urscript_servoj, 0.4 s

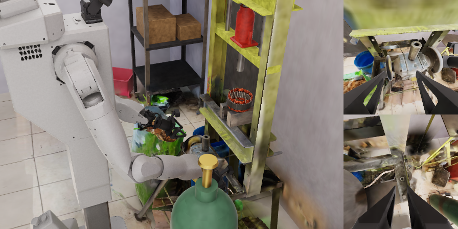R joints -15 -15 34 53 -49 -17 -29, 622 -218 712, 59 -16 -79, -21 -98 4, 26. L joints 0 31 -44 -98 39 13 -32, 519 86 896, 85 -17 -50, -19 -98 1, 71. Torso joints -100. Base. Camera -177 -1455 2160, 31 76 -56, 92 -38 0
servoj([-0.2699, -0.2702, 0.6005, 0.9332, -0.8467, -0.3001, -0.5114]) # right
rq_move(182) # right
servoj([0.0049, 0.5349, -0.7621, -1.7110, 0.6723, 0.2226, -0.5525]) # left
rq_move(55) # left
set_torso([-0.100])
set_base([0.000, 0.000, 0.0000])

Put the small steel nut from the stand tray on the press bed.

servoj([-0.2769, -0.2672, 0.6015, 0.9176, -0.8455, -0.2964, -0.5078]) # right
rq_move(183) # right
servoj([-0.0648, 0.6306, -0.7193, -1.8016, 0.7139, 0.2449, -0.5611]) # left
rq_move(52) # left
set_base([0.000, 0.000, 0.0004])
